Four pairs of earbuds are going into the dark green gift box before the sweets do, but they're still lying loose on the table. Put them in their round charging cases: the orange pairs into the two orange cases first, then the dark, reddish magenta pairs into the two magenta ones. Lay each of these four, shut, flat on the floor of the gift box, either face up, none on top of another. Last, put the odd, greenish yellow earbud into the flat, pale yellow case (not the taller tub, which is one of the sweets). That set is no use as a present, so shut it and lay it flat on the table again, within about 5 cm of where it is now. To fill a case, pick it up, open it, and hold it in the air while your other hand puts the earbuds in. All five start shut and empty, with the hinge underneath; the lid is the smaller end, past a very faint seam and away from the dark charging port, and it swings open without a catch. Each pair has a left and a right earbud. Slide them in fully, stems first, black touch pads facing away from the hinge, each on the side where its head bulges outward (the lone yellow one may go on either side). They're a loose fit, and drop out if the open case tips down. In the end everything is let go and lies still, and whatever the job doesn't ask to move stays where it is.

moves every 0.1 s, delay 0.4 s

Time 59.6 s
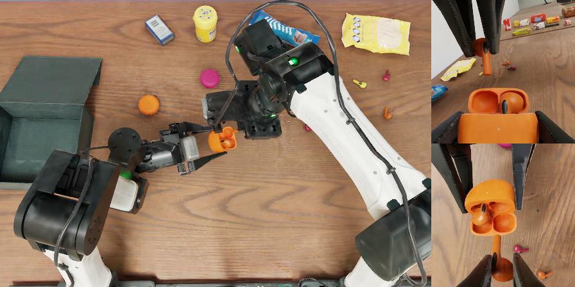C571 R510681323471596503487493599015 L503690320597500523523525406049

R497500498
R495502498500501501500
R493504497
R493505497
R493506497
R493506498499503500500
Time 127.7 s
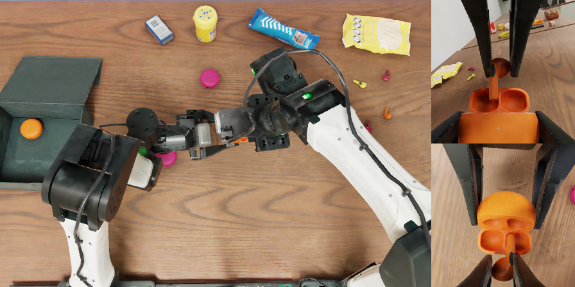C571 R515689325469593520486475596015 L511695326599499510510525404049

R499497499
R499497499
R499497499
R499497499
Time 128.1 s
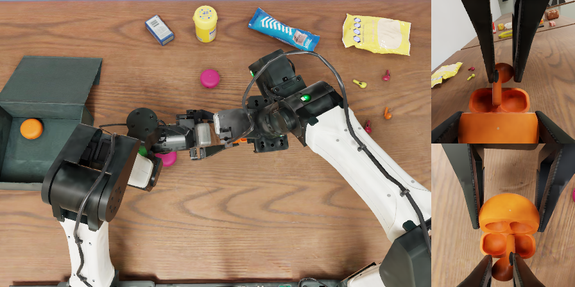C571 R515690325469593519487476596015 L511695326599499510510525404049

R499497499
R499497499
R499497499
R499497499
R499497499
R499497499
R499497500
R499497500
R499497500
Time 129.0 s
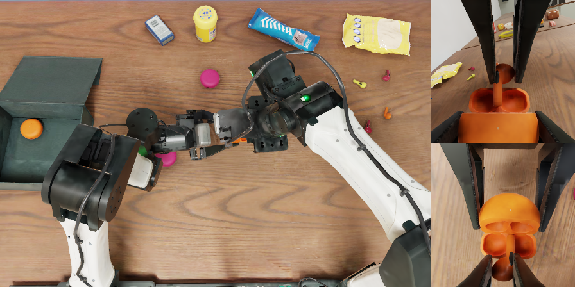C571 R515691325469593519489476597015 L511695326599499510510525404049

R499497500
R499497500
R499497500
R500497500
R500498500
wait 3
R499501500
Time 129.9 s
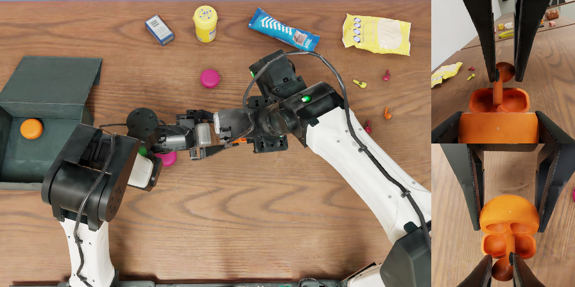C571 R514690325469593519489476596015 L511695326599499510510525404049

R498502499501499501500
R496503499
R496504497
R496504497
R496504497
R498503498
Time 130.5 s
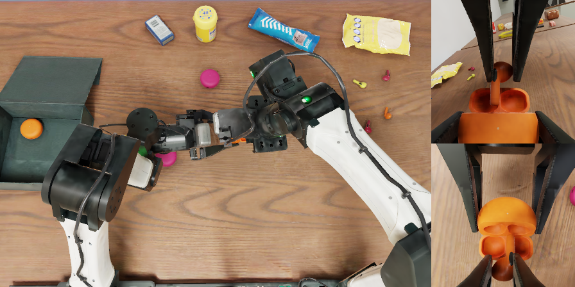C571 R514690325468592520489475596015 L511695326599499510510525404049

R500503499
R501503500
R501503500
R501503500
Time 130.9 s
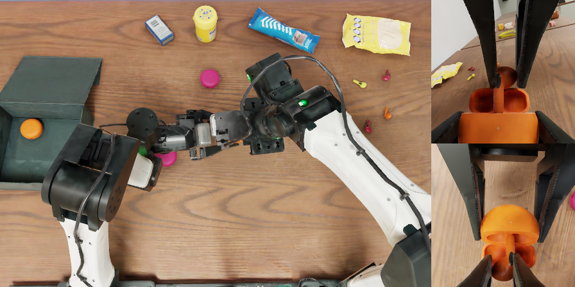C571 R512690324467592520488474596015 L511695326599499510510525404049

R501503500
R501503500
R501503500
R501503500
R501503500
R501503500
R501502500
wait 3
R499501500
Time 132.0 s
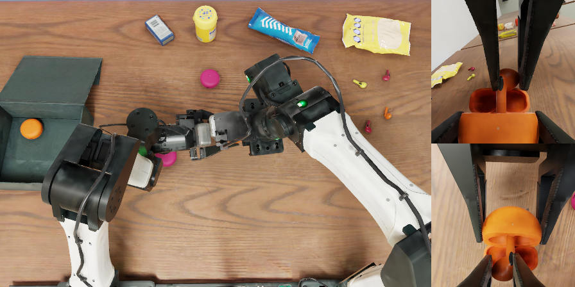C571 R512691324467592520488475596015 L511695326599499510510525404049

R497500499501499500500
R497500499
R498501500
R498501500
R497501501
R497502500501500501500
R497503501
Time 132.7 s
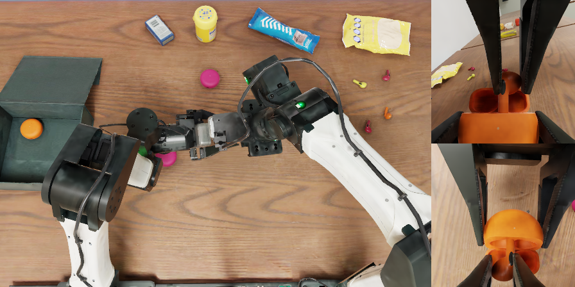C571 R511691324467592520488474596015 L511695326599499510510525404049

R497504499
R498503499
R498504499
R498504499
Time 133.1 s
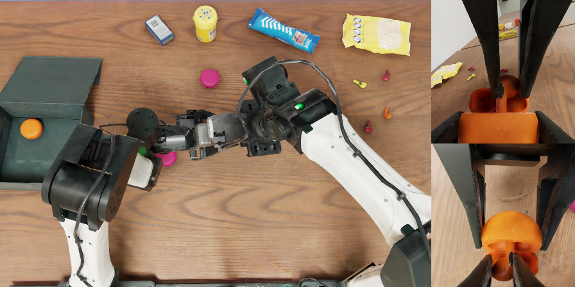C571 R511691324466592521488473596015 L511695326599499510510525404049

R499503499
R500503499
R500502499
hold
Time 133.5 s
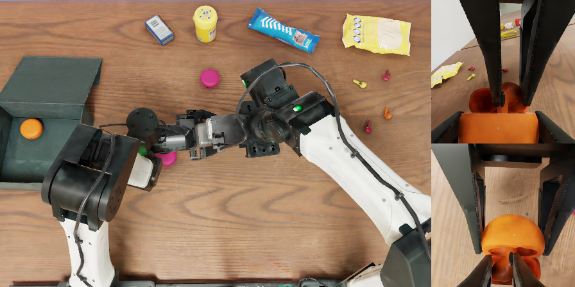C571 R510692324466591522488473595015 L511695326599499510510525404049

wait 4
R500501500500500500514
hold
R500500500500500500496
R500500499500500500491
